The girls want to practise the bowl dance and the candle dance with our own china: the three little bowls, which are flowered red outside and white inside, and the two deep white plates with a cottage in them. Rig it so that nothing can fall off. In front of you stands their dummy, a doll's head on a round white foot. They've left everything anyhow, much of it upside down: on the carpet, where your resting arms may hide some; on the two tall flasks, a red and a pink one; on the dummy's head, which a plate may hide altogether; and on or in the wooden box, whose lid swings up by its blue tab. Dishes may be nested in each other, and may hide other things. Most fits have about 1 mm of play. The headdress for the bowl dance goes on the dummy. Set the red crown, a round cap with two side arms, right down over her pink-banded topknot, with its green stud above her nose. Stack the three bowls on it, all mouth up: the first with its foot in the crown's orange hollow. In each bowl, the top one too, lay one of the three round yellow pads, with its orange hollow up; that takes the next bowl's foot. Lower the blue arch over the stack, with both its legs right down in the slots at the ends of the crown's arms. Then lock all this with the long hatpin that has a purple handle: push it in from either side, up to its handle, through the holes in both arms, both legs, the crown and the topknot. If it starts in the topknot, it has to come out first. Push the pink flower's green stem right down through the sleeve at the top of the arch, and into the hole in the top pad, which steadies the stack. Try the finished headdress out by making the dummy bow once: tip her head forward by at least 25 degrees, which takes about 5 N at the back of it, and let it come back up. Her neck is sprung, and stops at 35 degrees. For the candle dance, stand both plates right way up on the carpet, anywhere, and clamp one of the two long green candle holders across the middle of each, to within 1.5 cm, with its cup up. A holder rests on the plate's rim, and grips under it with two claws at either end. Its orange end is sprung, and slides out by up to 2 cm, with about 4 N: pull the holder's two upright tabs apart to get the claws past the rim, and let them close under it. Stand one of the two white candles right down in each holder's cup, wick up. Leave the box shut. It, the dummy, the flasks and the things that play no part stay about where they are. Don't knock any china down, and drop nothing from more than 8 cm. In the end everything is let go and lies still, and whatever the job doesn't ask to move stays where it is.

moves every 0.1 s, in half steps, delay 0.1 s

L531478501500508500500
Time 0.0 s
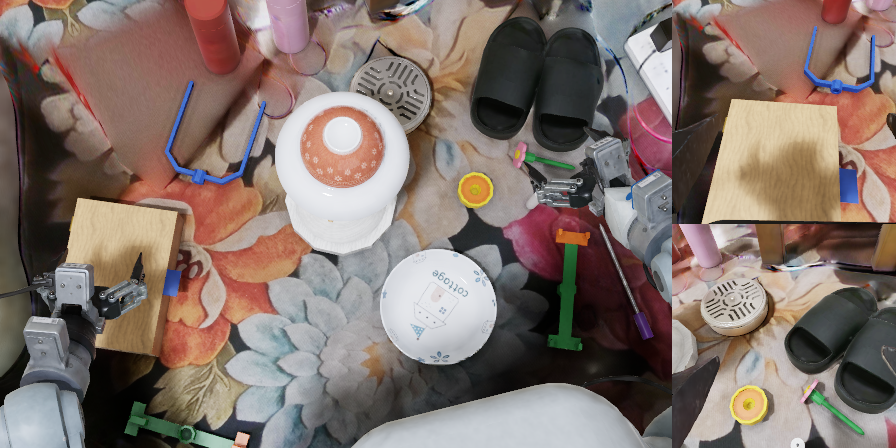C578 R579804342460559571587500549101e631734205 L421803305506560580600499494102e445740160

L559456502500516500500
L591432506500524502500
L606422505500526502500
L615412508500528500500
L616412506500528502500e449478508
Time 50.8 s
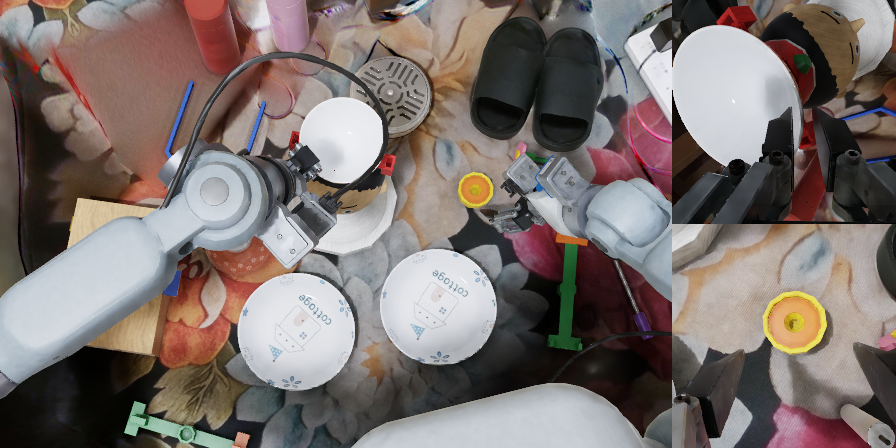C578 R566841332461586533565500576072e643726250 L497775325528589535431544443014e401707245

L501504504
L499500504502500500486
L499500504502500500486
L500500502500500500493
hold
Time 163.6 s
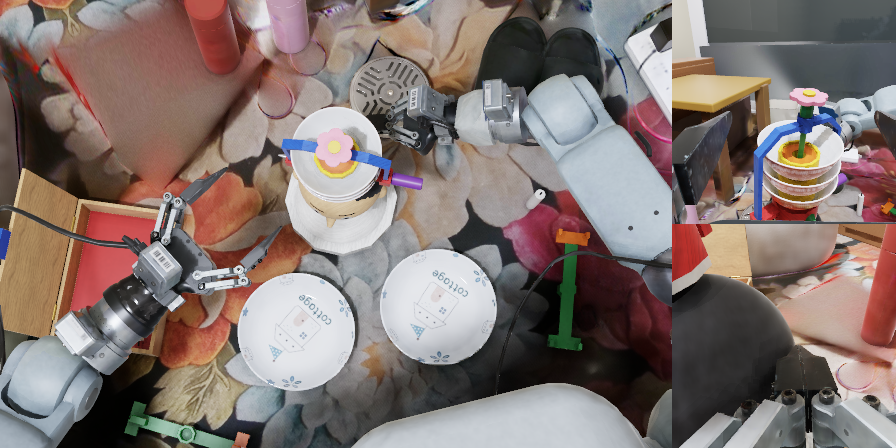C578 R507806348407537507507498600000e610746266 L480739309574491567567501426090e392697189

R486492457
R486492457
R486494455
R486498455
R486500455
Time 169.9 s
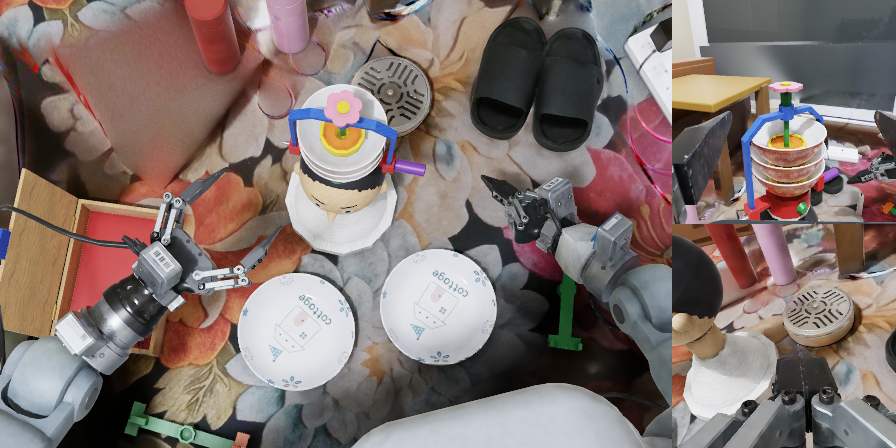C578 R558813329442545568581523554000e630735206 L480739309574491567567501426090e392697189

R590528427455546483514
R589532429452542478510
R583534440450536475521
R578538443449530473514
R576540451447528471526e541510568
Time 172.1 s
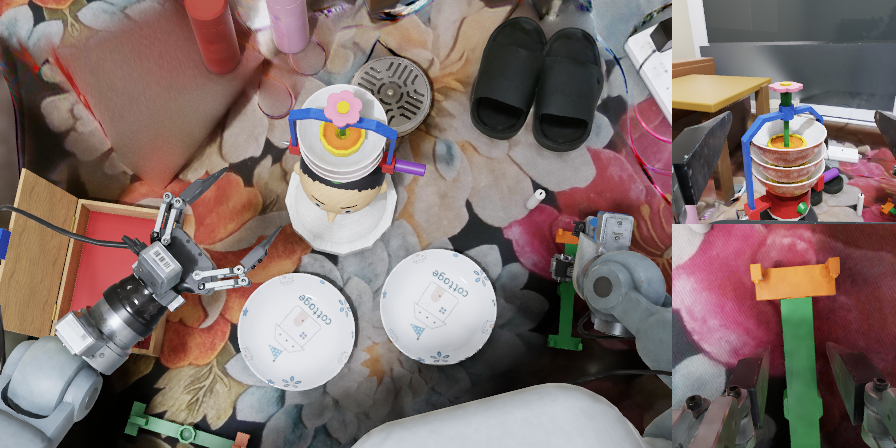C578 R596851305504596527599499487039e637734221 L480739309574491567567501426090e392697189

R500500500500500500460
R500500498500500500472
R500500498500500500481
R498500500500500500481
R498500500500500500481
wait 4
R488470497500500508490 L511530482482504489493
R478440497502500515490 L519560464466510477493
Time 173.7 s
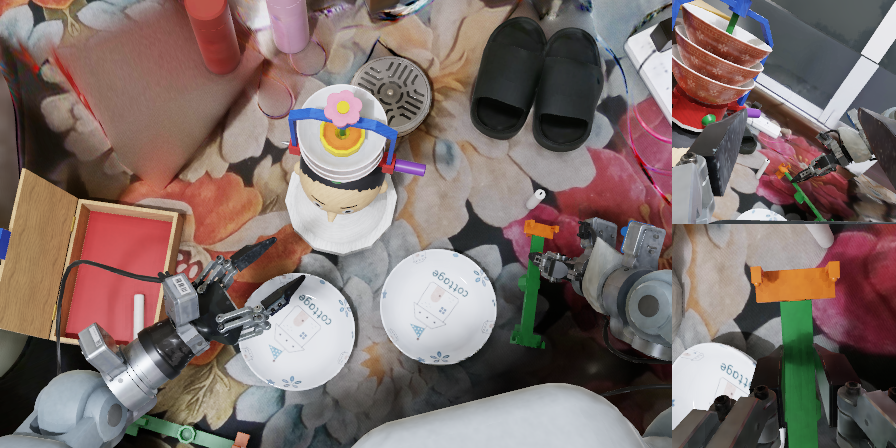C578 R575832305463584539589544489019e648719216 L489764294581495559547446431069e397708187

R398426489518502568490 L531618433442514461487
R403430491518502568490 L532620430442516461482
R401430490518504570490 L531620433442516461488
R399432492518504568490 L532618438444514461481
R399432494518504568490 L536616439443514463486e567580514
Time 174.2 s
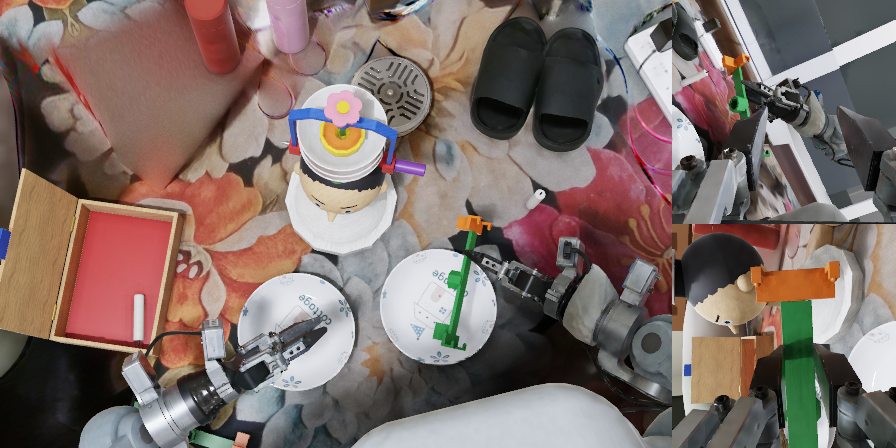C578 R546810303422537551543590501019e642723208 L498792276586492550510406467044e407726188

R417448496515502555490 L546578472462510478491e557562512
R437464497510502542490 L553538509483502492500
R471484501505502520490e461534499 L534508514
R492500500e483512496 L511500507
R505502503 L498502501
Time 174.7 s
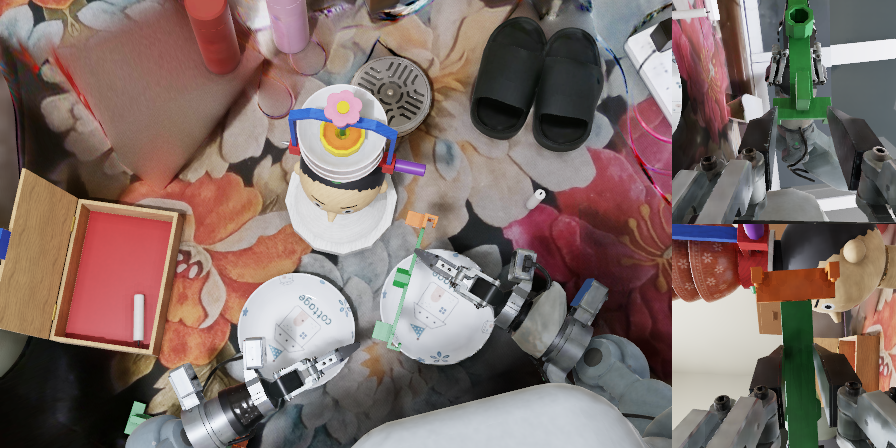C578 R529799302416500554508599511019e629737206 L509805272588489547494401489033e418738190

R504500501
hold
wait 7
L518496511498502500500
L538490522
L545484526
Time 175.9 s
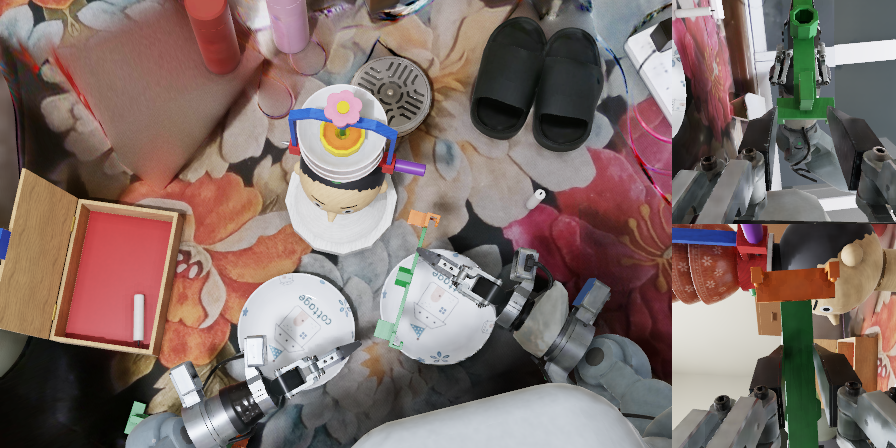C578 R530799302416501555508599511019e629737206 L511806273588491547495401490033e418738191

L542488521
L529494515
L524494512
L513496507
L505496503
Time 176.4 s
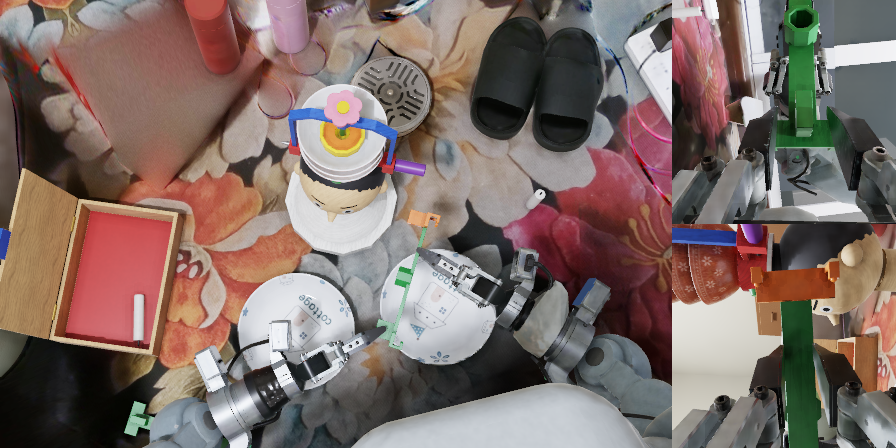C578 R530799302416501555508599511019e629737206 L518804277588490546495401490033e421741192

L502500500500502500467
L502500500500502500467
L502500500500500500479
L500500498500500500491
L500500498500500500491
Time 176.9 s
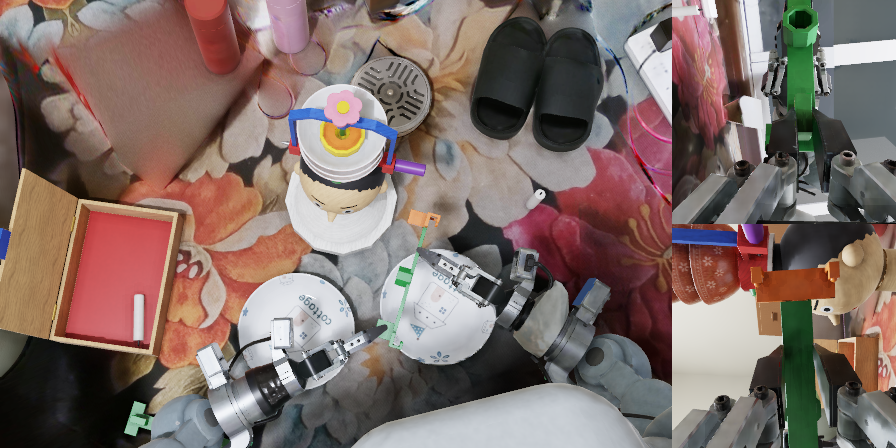C578 R530799302416501555508599511019e629737206 L519803278588490546494401490010e421741193

L502500499500500500491
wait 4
R500500500500500500516
R500500500500500500516
R500500500500500500514
hold
hold
hold
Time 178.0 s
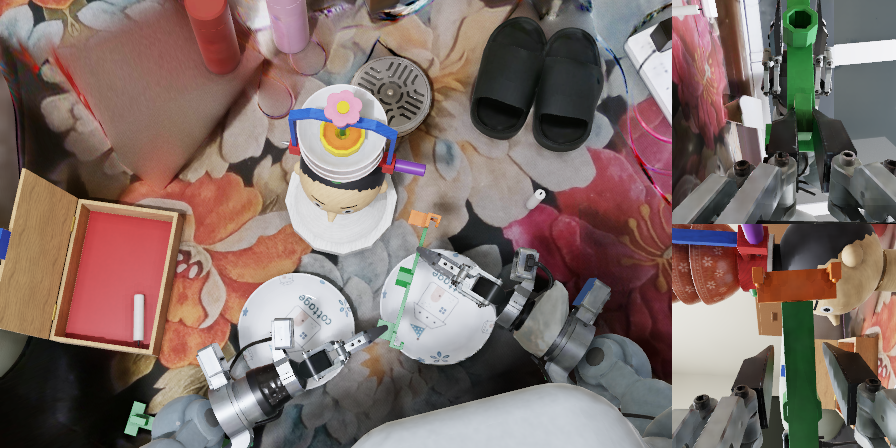C578 R530799302416501555508599511033e629736206 L519803278588490546494401490010e421741193

hold
R522500485
R544500470
R553504468
R548504471
R529502484
R512502495
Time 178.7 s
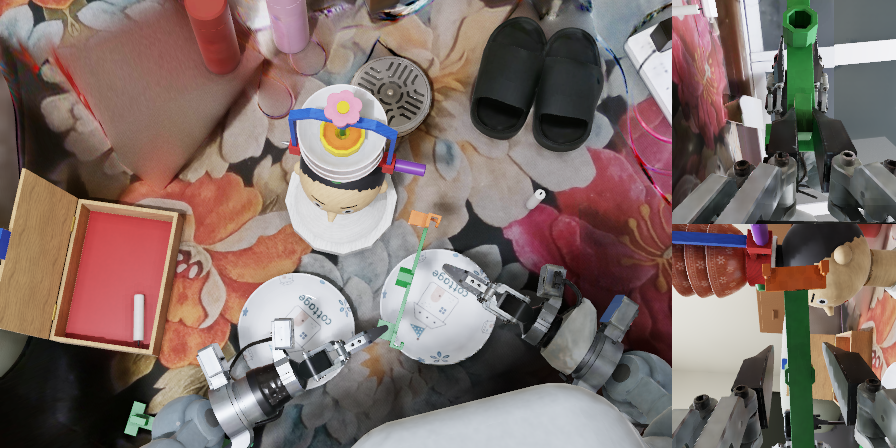C578 R539799296416501554508599511033e633731204 L519803278588490546494401490010e421741193

hold
hold
R524498487 L501504502511504515491
R546498472 L505508503521510530491
R571504454 L506506510530516544491
R583504446 L511504513537518552491
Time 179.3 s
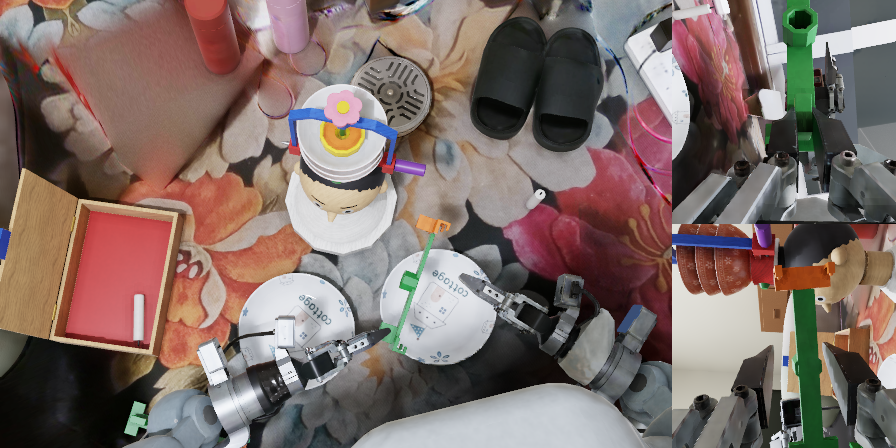C578 R546798291416500554507599511034e636728202 L520806277591501541509402481010e418739193

R573508454 L514504512539518553491
R554506466 L516508510539520551491
R527502484 L514518510539520553491
R512504495 L514524512539518553491
L517536508537520552491e500502510
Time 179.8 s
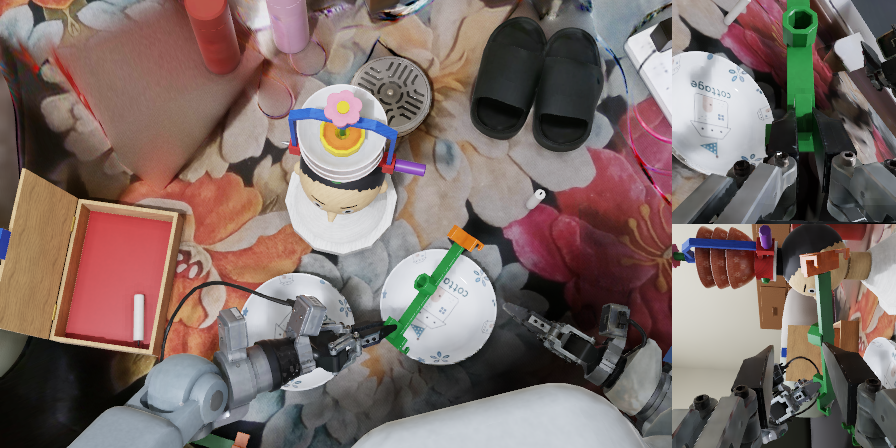C578 R559799283416501554508599511034e641721200 L522812280588535531547431446010e411733197

L517546506537520552491e510512511
L518552511537518552491
L519560507537518552491
L517556504532516545491
L514556501527516542491
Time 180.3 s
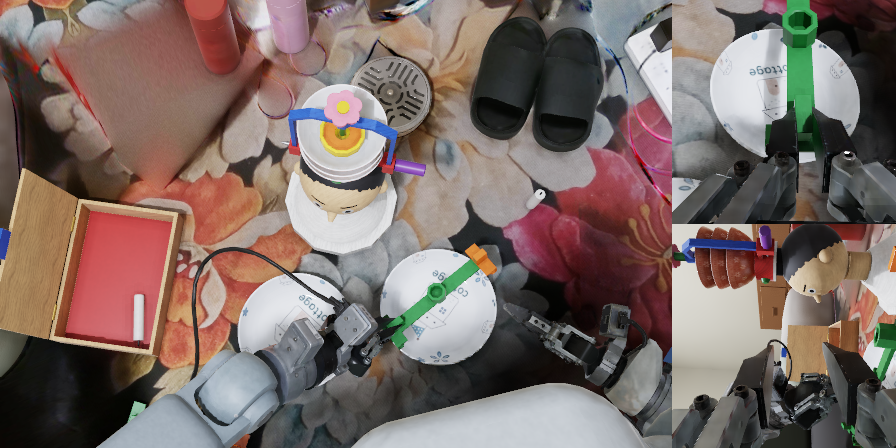C578 R559799283416501555508599510034e641721200 L525827282568564535558481421010e414736201

L508556502516510527491
L505556503508504510491
L493540502
L493516502
L497500505
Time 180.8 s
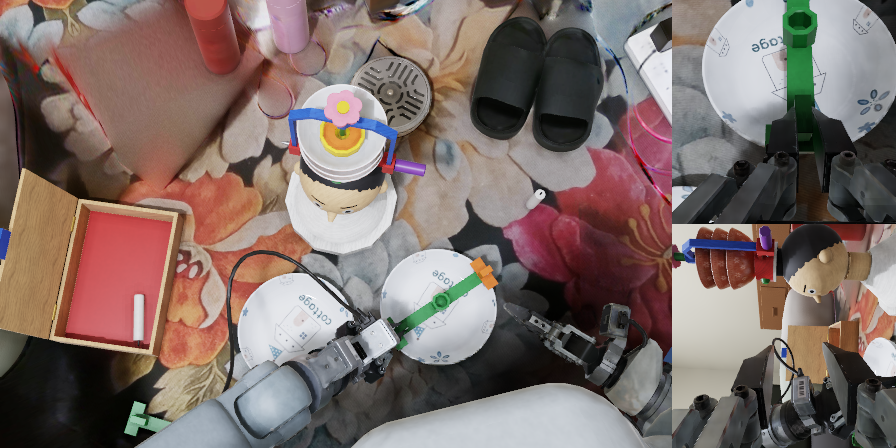C578 R559799283416501555508599511034e641721200 L527838282560571538555499416010e419741204

L499498506
L499498506
L499498504
L499498504
L499498504
L497500503
L497500503
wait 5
R501506506511486490500
R500510510521472480500
R503514521531460473500
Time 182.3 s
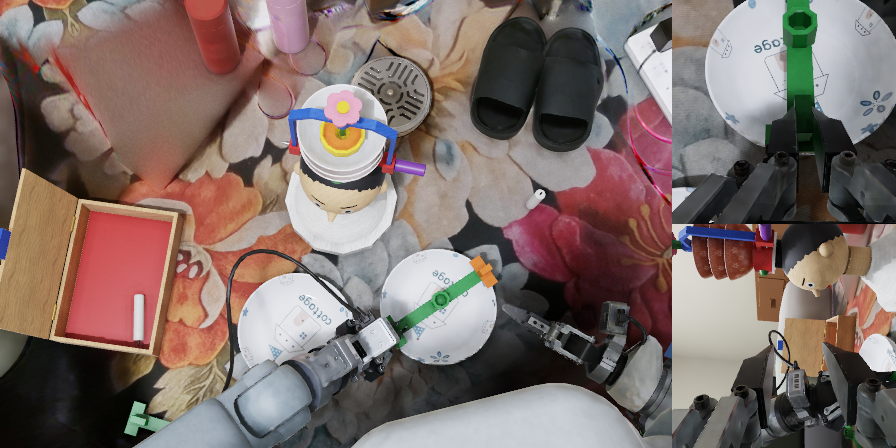C578 R559800283413502549512598516034e642721204 L527838282560570538555499416010e419741204

R501520521537454468500
R506520526539452466500
R504518524539450468500
R503518523539450468500
R502518525539452468500
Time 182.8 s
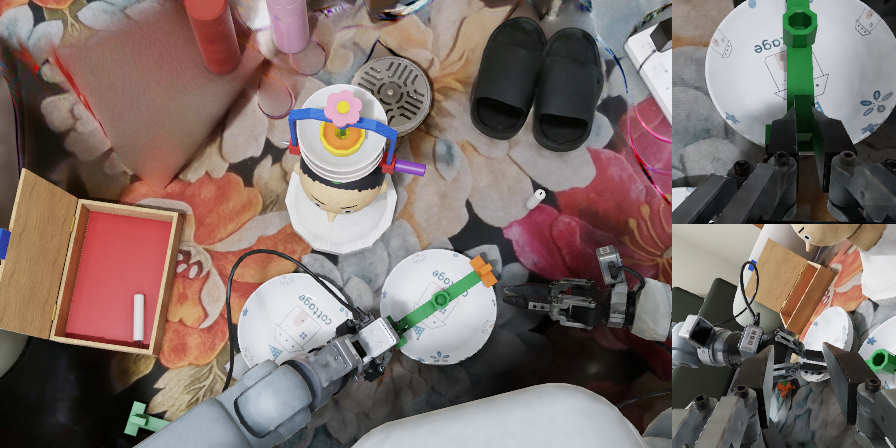C578 R560805288403520511522580555034e648721224 L527838282560571538555499416010e419741204

R501518523539452468500
R499516522539452468500
R497514522539450468500
R497514522539450468500
R496514524539450468500
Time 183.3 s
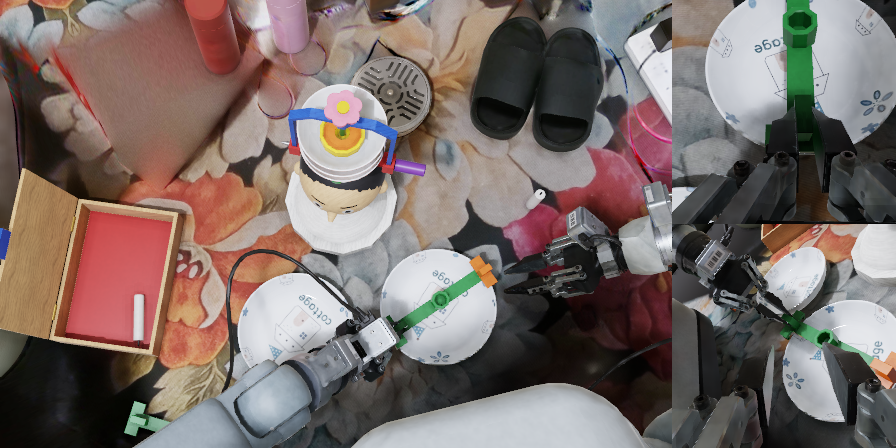C578 R563812293416550481510549586034e650717242 L527838282560571538555499416010e419741204

R497514522539450468500
R495514521538450470500
R493514519538450470500
R493514519538450470500
R494514517538450470500
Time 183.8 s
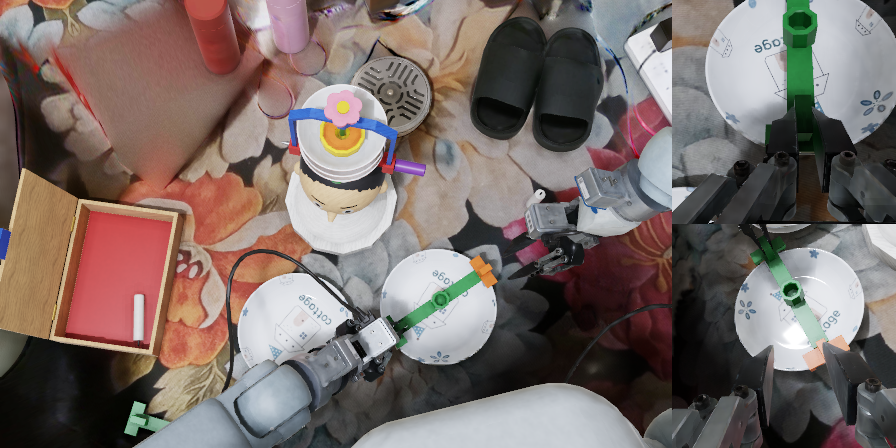C578 R565817299447581473478518596034e649716253 L527838282560571538555499416010e419741204

R492516517538450470500
R490520514536450470500
R481538502523466481500
R474554489510484492500
R491540487503496497500
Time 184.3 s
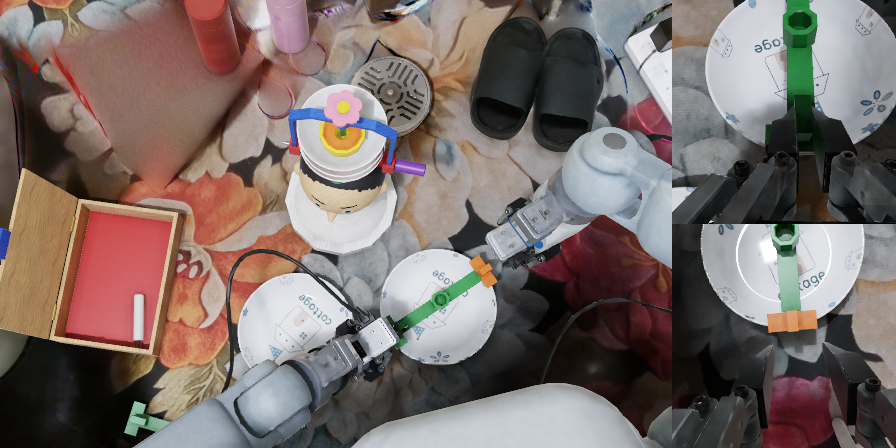C578 R564825304477596485445500584034e645720261 L527838282560571538555499416010e419741204

R499514494
hold
hold
hold
R495524495498500501500
R489544493
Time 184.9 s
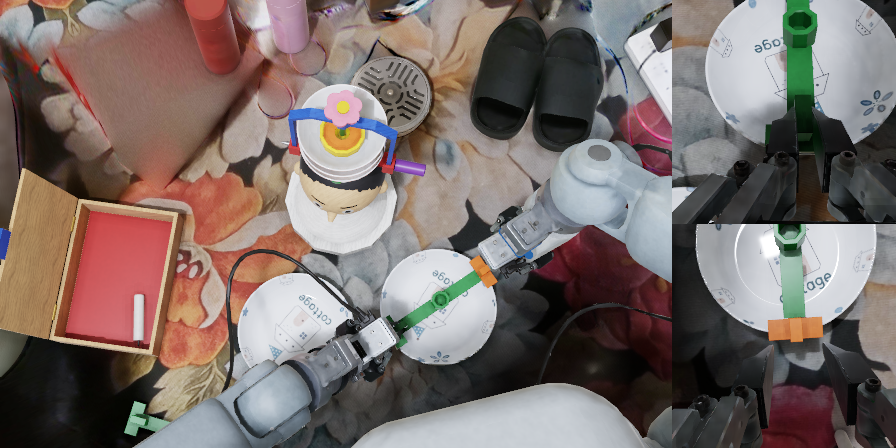C578 R563829303478596485445500583034e643722261 L527838282560571538555499416010e419741204

R490550489
R493546488
R494534490
R494526490
R497514497
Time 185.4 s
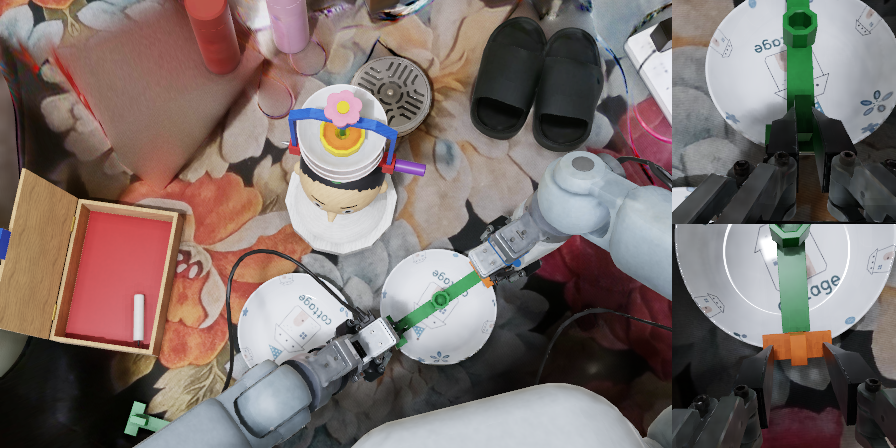C578 R561839302477596485445500583034e639727260 L527838282560571538555499416010e419741204

R499506498
R499502498500498502466
R499500498500498502466
R499500498498500500477
R499500498500500500491
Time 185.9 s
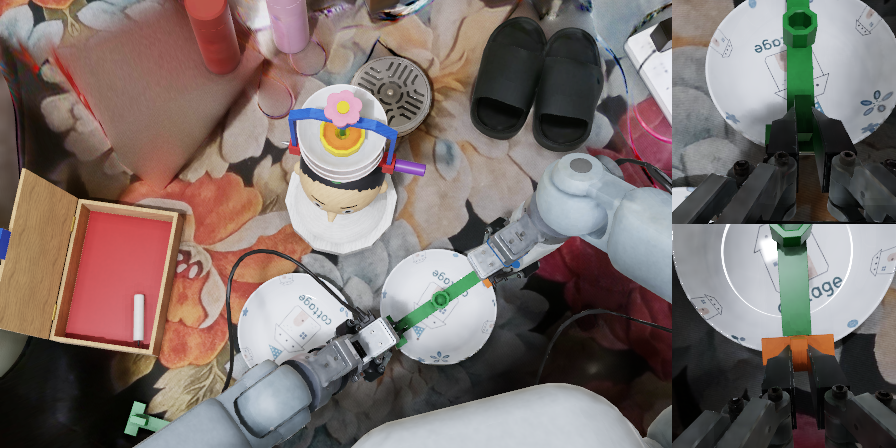C578 R560840301477596484444500583009e638728260 L527838282560571538555499416010e419741204

R500500500500500500491
R498500500500500500491
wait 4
R506498501 L495500495
R514498503 L490500489
R521498505500500498491 L487500485
R525500508 L486504482500500498491
R519506505 L489510485
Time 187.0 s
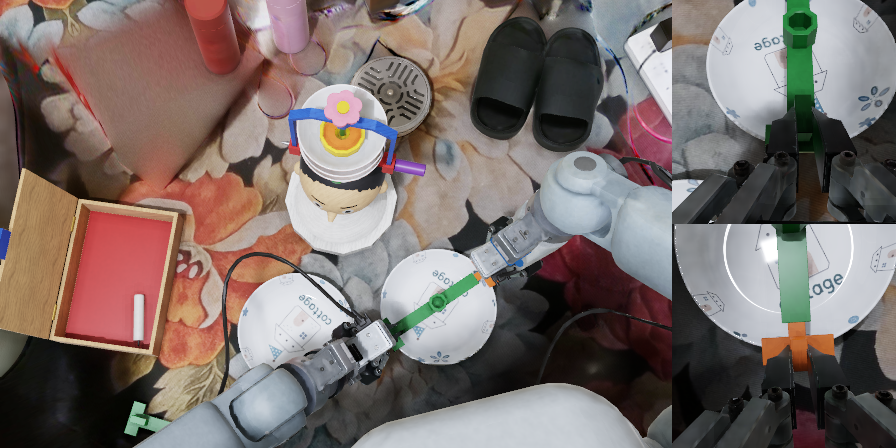C578 R561839302476596484445500583009e639727260 L525837281560570539555500416010e418740203

R516514504 L492516490
R514520503 L496522493
R512522503 L498526493
R512524501 L498528493
R510524502 L496528493
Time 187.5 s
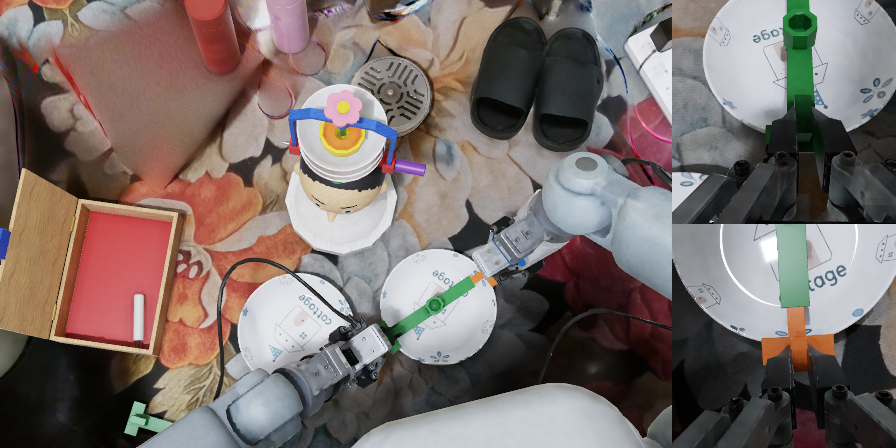C578 R562842302476596484445500583009e638728260 L525840281561569539555500416010e418741203

R510518500 L496520493
R512508503 L496512493
R512504503 L498508493
R512504503 L498506493
R512502503 L497506495
R512502503 L497506495
R510502502 L497506495
R510502502 L497506495
R510502502 L497506495
R508502502 L497504495
R507502504 L497504495
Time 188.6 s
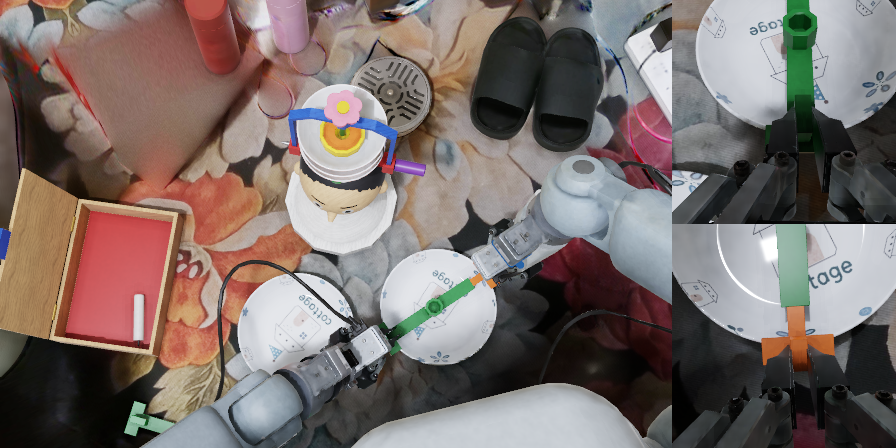C578 R563845302477596484445501583009e637729260 L525843280561569539555499416010e419742203

R502502500 L500504498
R499500498 L506504501
R493500494 L509502504
R489498493 L509502506
R493498496 L503502505
hold
R498500501502500499515 L498504500500500502515
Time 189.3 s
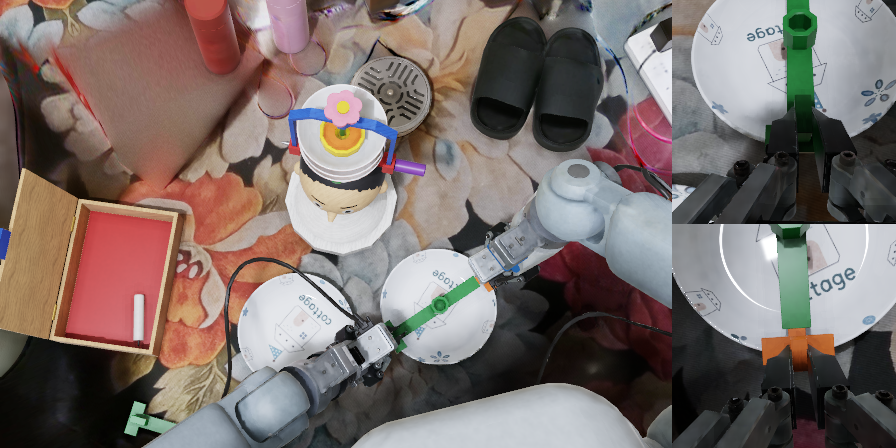C578 R562845301477596484445501583009e637729260 L527843281561569539555499416010e421743204

R498500501502500499515 L498504500500500502515
R496498499500498502512 L500500500500500500513
R493498496 L504496501
R495498497 L504496501
R494498499 L504496501
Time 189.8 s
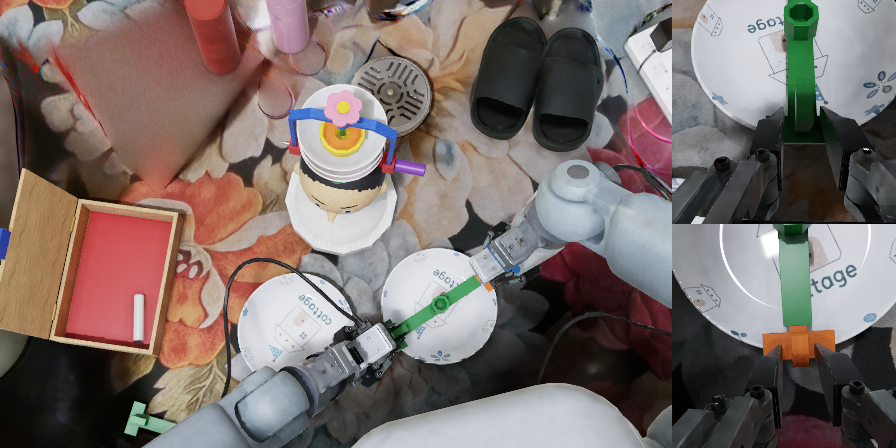C578 R562845301478596485444501583022e638729260 L526844281560570539555499416024e420742204

R494498499 L504496501
R498474501 L490478491
R503448505 L474460481
R503438511 L467454475
R500438510 L473454477
R495462505 L486472488
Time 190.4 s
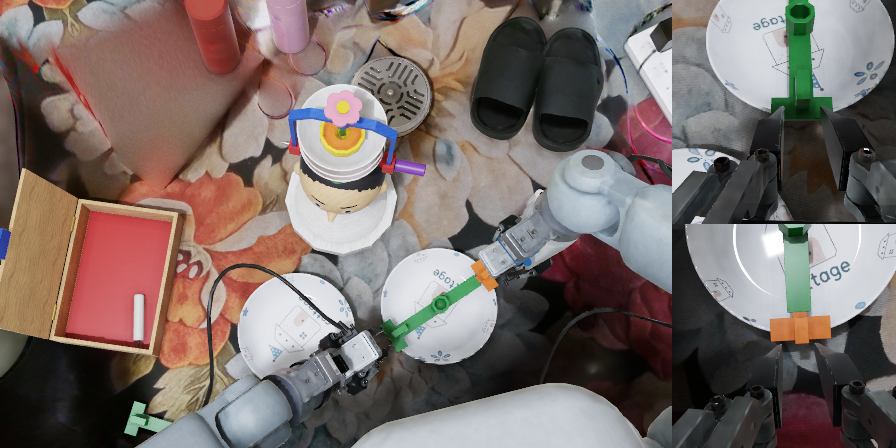C578 R565836302479596484444501583022e641725260 L520837277560570539554500416024e415737201

R491486502 L500488498
R490496498 L504494501
R492498498 L502496500
R492498498 L504498501
R490498498
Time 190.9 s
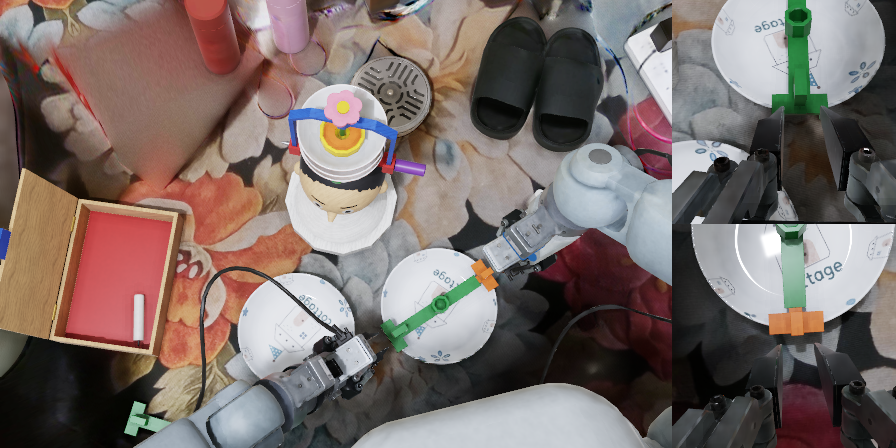C578 R565833303478596485444501583022e642723260 L519835276560570539554500416024e412735200

R490498498
R492498498
R492498498
R492498498
R492498498
R492498498
R495498497
R497498497
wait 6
L478476488500502502500
L454452476499504504500
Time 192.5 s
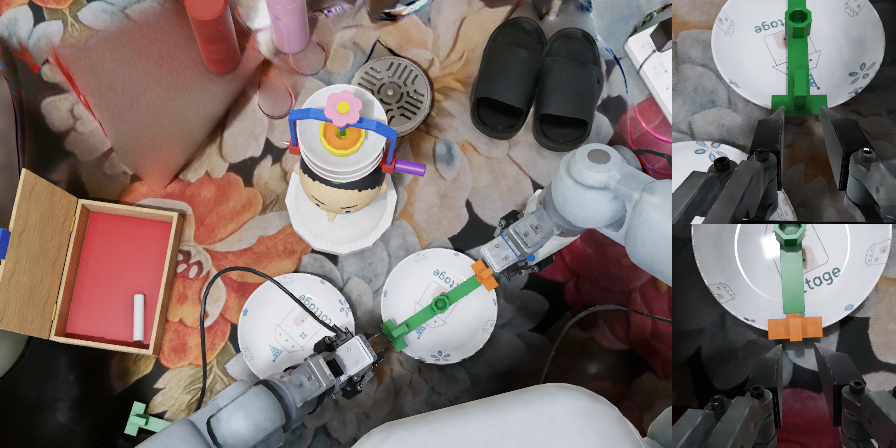C578 R564833303478596484444500583022e642723260 L519834276560570539555499416024e411733199

L414460471500514510500
L395476468499526514500
L375492473499530520500
L374498475499532520500
L375500471497532520500
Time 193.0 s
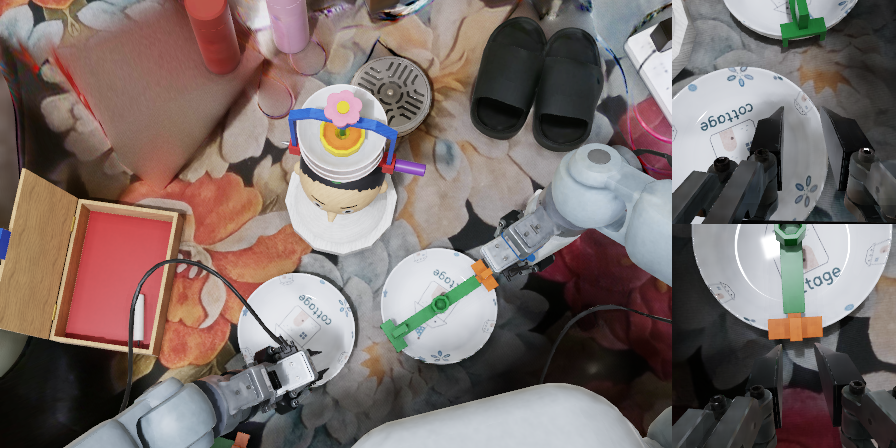C578 R564833303478596484444500583022e642723260 L495828268557578526538503408024e398716198

L368504474499532522500e473438491
L369504472499532522505e479446487
L368504474497530522505
L369504472497530522500
L367502478499530522500
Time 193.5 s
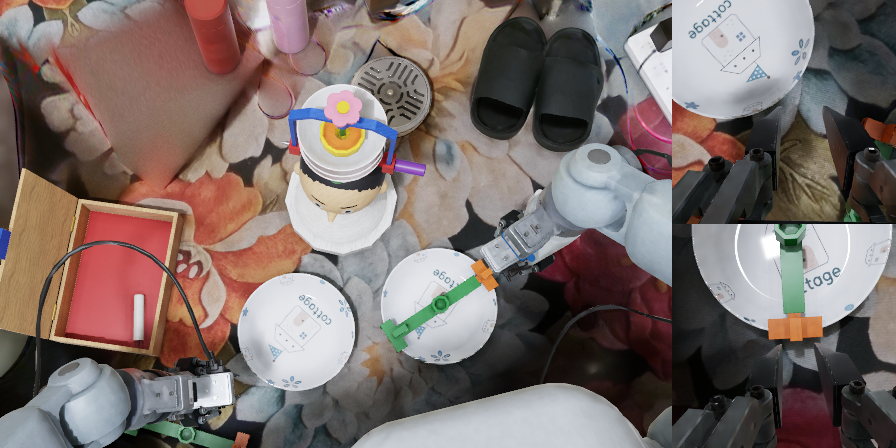C578 R564833303478596484444500583022e642723260 L464829259547588508509504400028e392701196

L366504473499530522500
L367504472497530522500
L367506470497530522500
L369506470497530522500
L415528475496520516500
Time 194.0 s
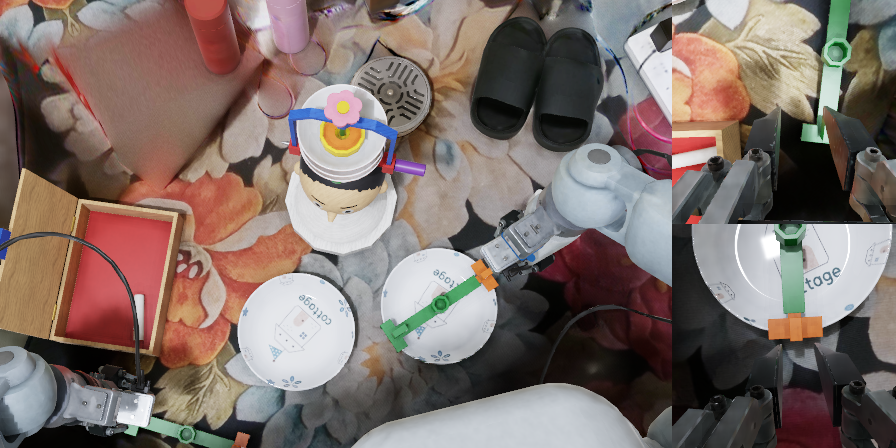C578 R564833303478596484444500583022e642723260 L432830252530595496480502402028e390693196

L461548484498510508500
L494534490
L494512490e503512495
L495502497e502506492
hold
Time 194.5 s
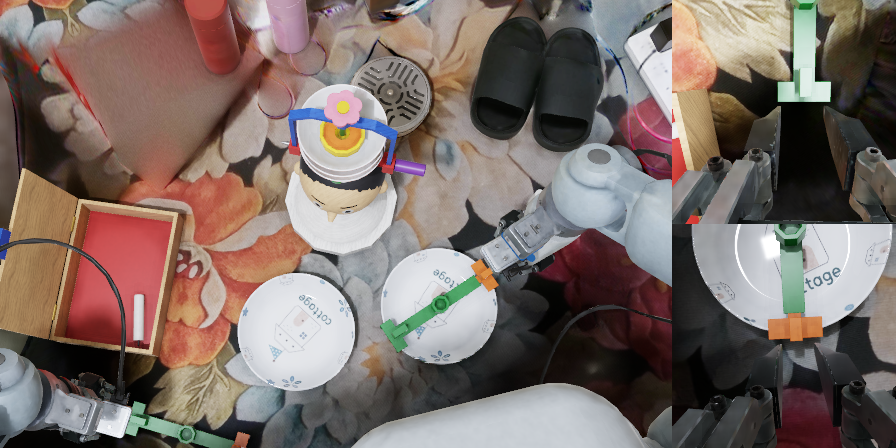C578 R564833303478596484444500583022e642723260 L424837249525597493473500404028e390696196

hold
hold
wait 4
L508524492
L518548486
L521560482
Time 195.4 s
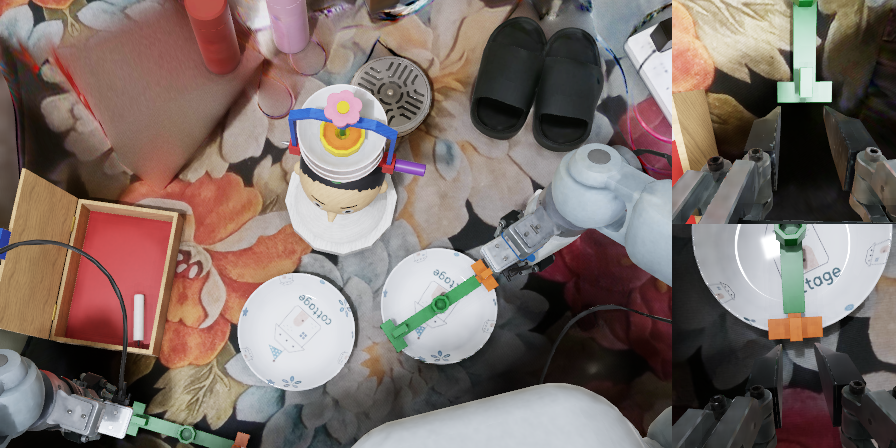C578 R564833303478596484444500583022e642723260 L424840249525597493472500404028e391698196

L514556485
L506542491
L503530495
L500516498
L500506498
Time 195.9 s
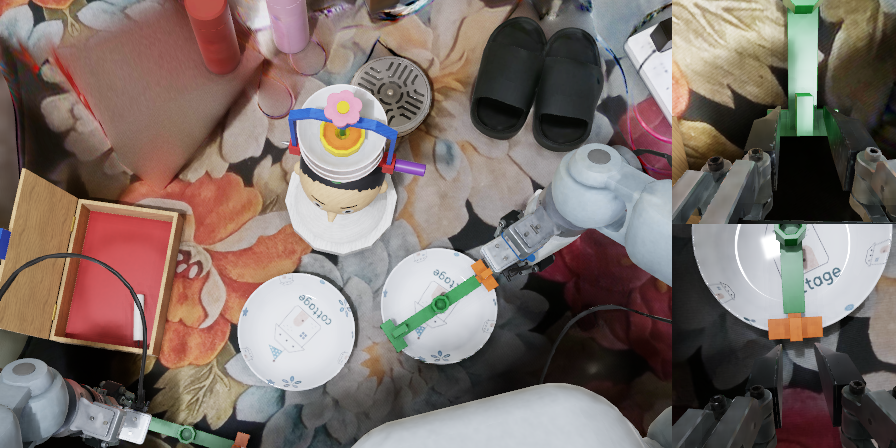C578 R564833303478596484444500583022e642723260 L428850247525597492472500404028e393706198

L499502498500500500472
L499502498500500500472
L501502496500500500482
L501500496500500500491
L500500498500500500491
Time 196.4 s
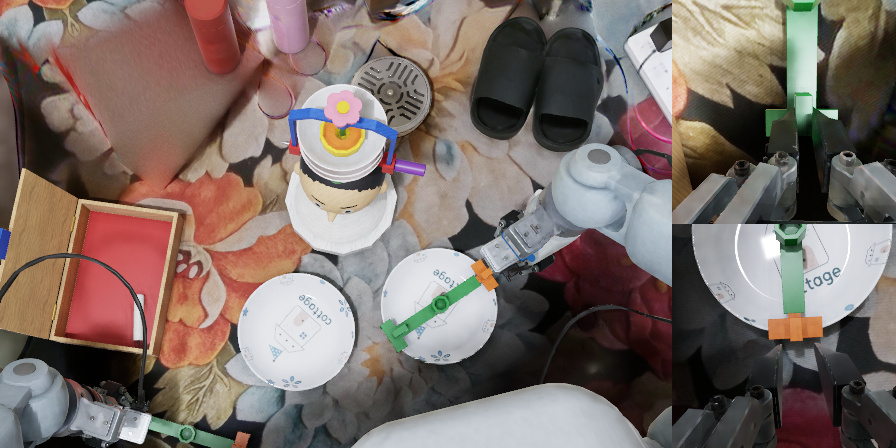C578 R564833303478596484444500583022e642723260 L427850247525597492472500404010e393706198

L500502498500500500491
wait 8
L509472504
L516442510500496500491
L548428541500490500491
L574428570502484500491
R468494486498512510500 L598432588505482497491
R437490472493522519500 L600440586503480497491
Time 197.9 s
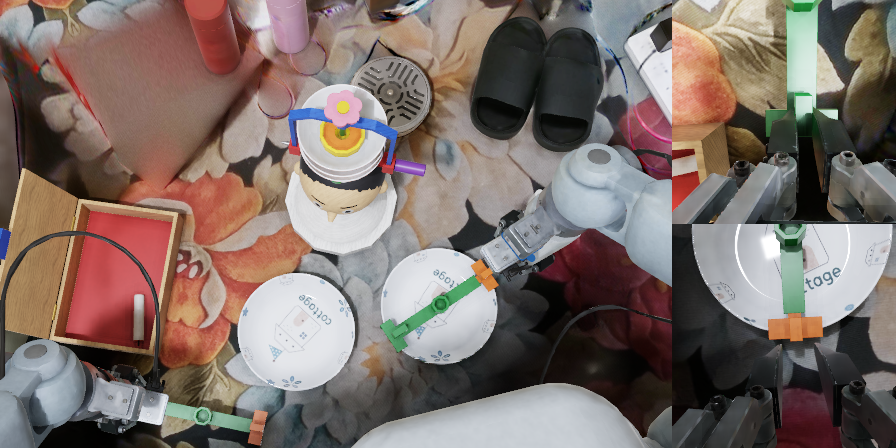C578 R563833302476596484446500584022e642724259 L437838254524597493482498402010e392703198

R408484455491530529505 L607460592503478497491
R391480451489536536505 L609480595502478499491
R386480443487538538505 L602500587502480499491e543588542
R388482446487538536500 L591510582502480499491e550586541
R388486446488536534500 L553532552500486500491
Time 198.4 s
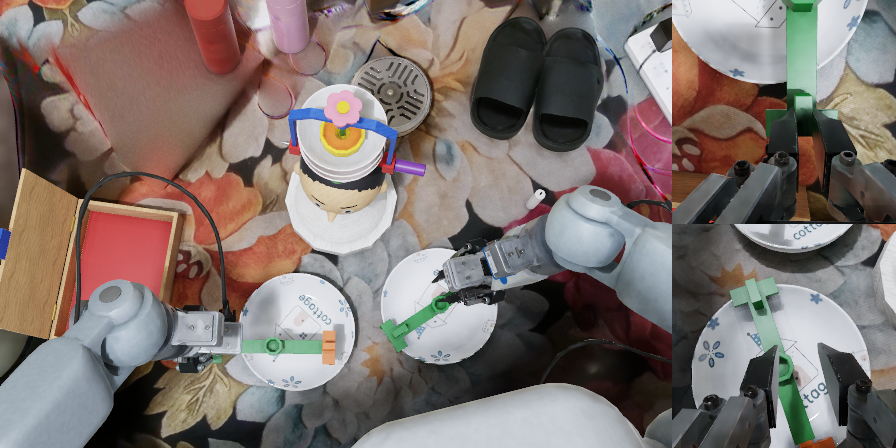C578 R538829291445583488474497596027e641728249 L462832276525597500501499400010e398718207

R389492448488534532500 L525546525500494500491
R415512467493522521500 L500532510
R441532481498508510500e457544473 L500510502
R473526500
R494510501
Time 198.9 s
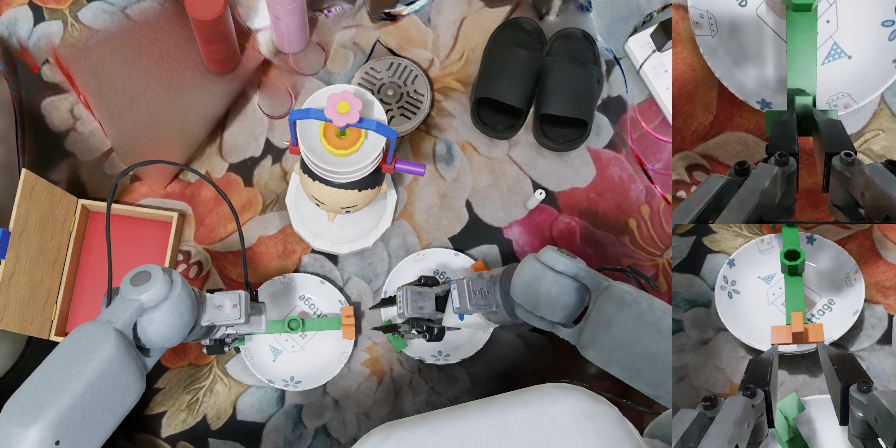C578 R515830282429570495493499600028e634738237 L468838281525597501506499400010e404726211

R503504505
R501502504
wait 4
R483516502
R467532500
R464536495
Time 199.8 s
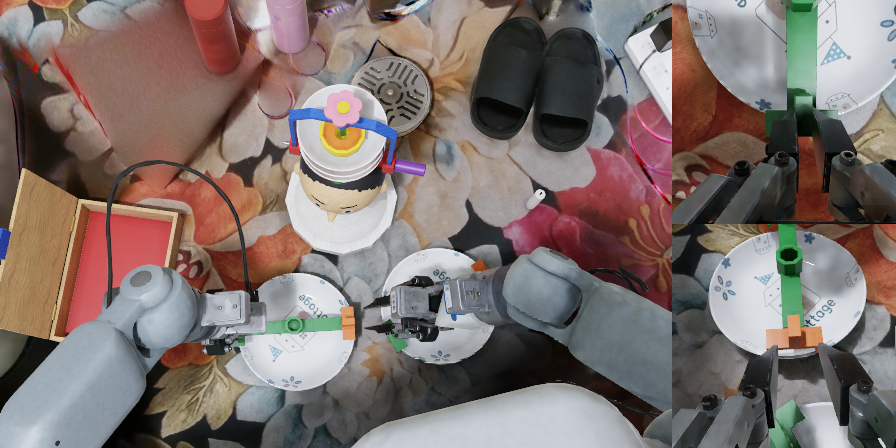C578 R513833282429570496494499600028e631740236 L468838281525597501506499400010e404726211

R470534497
R478526499
R482518498
R492510498
R498504500
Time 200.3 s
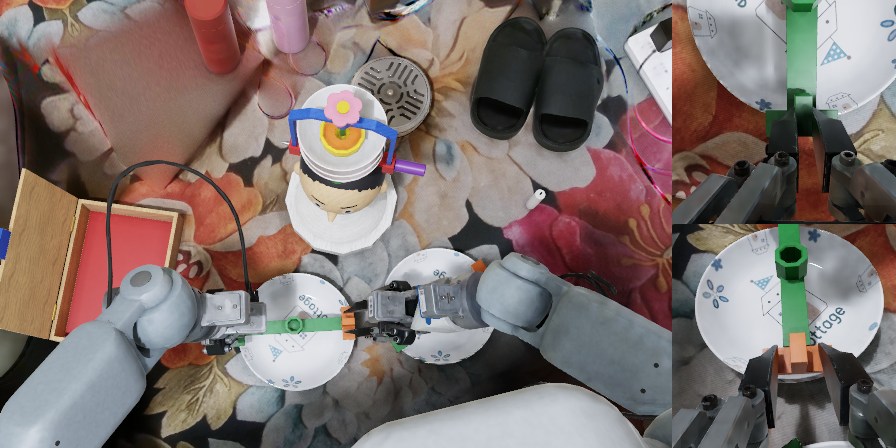C578 R507839282429570496494500600028e625745237 L468838281525597501506499400010e404726211

R500502500500500502471
R500500500500500502471
R500500500498500500482
R500500500500500500491
R500500500500500500491
